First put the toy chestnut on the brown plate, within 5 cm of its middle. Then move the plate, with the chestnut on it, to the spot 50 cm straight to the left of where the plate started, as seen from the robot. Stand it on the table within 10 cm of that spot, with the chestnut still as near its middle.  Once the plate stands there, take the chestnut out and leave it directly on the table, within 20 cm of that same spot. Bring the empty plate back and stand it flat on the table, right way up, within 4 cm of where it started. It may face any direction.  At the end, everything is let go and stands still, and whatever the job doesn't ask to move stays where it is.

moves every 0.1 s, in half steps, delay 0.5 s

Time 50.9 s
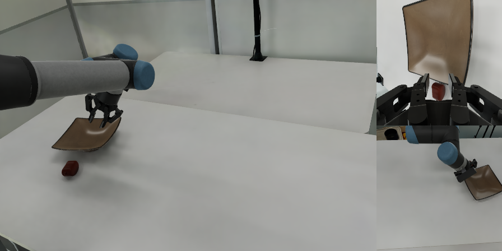C532 R404647508434574510573567486032

R520522513506504515500
R511510506503502507500
R506504503
hold
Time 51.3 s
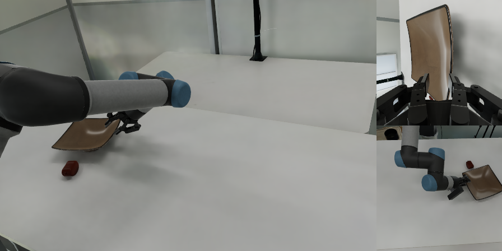C532 R412658514417553515552585489032

hold
hold
hold
hold
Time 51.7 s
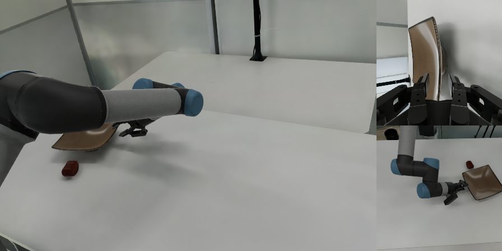C532 R414660516414548518547588490032

R488506502
R477512503
R475512504
R467516505
R463516507
R467514505
R465514507
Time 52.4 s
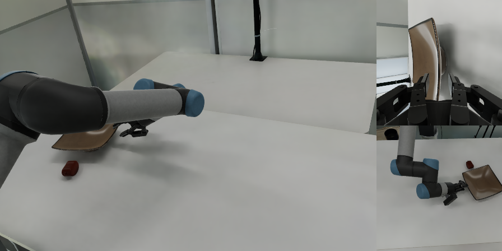C532 R414661516414548518547588490032

R463516507
R467512505
R463514507
R463514507
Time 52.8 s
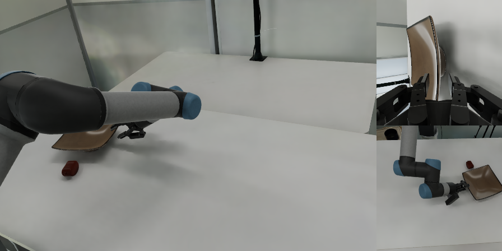C532 R410663517414548518547588490032

R465514505
R469512505
R473510504
R479506503
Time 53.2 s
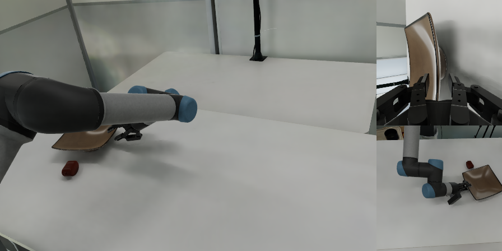C532 R407665518414548518547588490032

R484504502
R488502500500498500468
R490500500500498500468
R492500501500500500468
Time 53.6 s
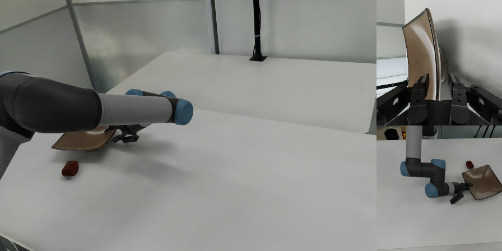C532 R404667518414548518547588490032

R494500499
R496500499500500500482
R498500500500500500491
R498498500500500500491
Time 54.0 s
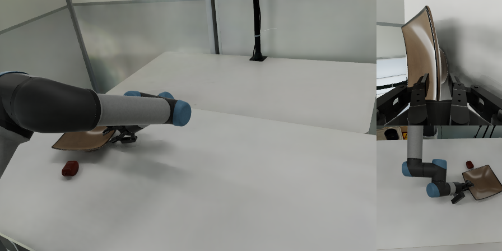C532 R402668519414548518547588491032

R498498500500500500491
hold
hold
hold
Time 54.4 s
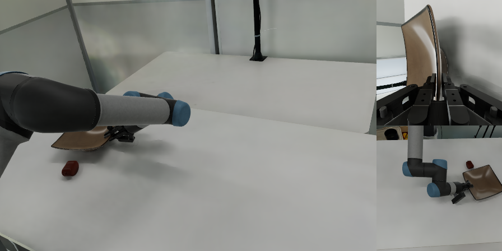C532 R402668519414547518547588491009

hold
R500490500
R500484500
R500468500
R500452500
R500440500
R502434502
R502444502
R502458502
R504470503
R504480503
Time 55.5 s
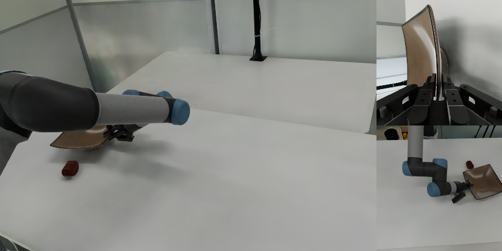C532 R401665518414547518546588490009

R504484503
R504486503
R504488503
R504492503
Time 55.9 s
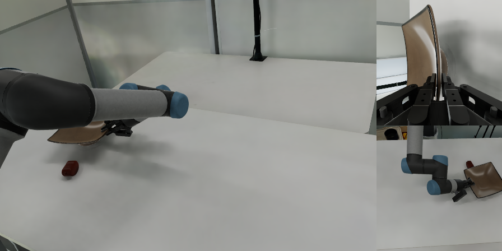C532 R401660518414547517546588490009

R502496502
hold
hold
hold
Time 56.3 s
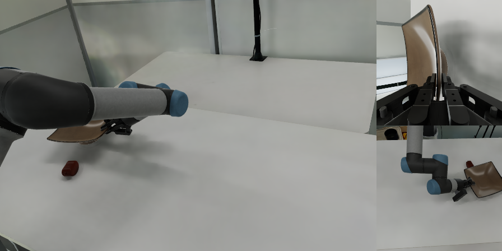C532 R401659518414547518546588490009

hold
R521504493498502500491
R579506469498510500491
R662510431498522500491
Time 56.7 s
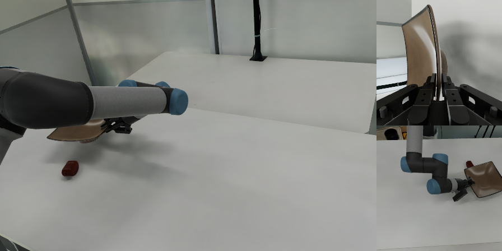C532 R402658518414548518547588490009

R753512380498534500491
R721512390500530500491
R772514343500538500491
R703510375500530500491
R747514321500538500491
R686510356500530500491
R727512298500538500491
